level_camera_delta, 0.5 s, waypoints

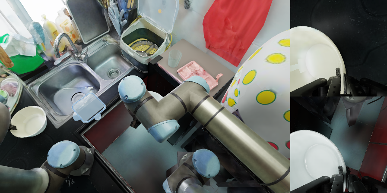R -8 689 270, 7 99 11, -44 13 -89, 6. L -702 869 280, 28 95 16, -82 32 -47, 7. Camera 970, 1 88 48, 100 -1 0

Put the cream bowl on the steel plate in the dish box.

R500500500500500500494 L533415671499522502493
